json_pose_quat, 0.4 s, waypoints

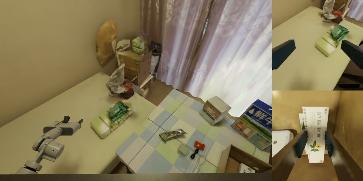R 122 -590 67, -10 1 -99, -62 -78 5, 32. L 531 417 189, 76 1 -65, -2 -100 -4, 94. Base. Camera 57 -2 949, 71 0 -71, 0 -100 0
{"right": {"position": [0.122, -0.590, 0.067], "rotation": [0.011, 0.943, -0.329, -0.050], "gripper": 0.032}, "left": {"position": [0.531, 0.417, 0.189], "rotation": [0.013, -0.907, 0.016, -0.420], "gripper": 0.094}, "base": [0.000, 0.000, 0.000]}

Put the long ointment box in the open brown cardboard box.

{"right": {"position": [0.122, -0.589, 0.068], "rotation": [0.012, 0.943, -0.327, -0.051], "gripper": 0.046}, "base": [0.000, 0.000, -0.001]}
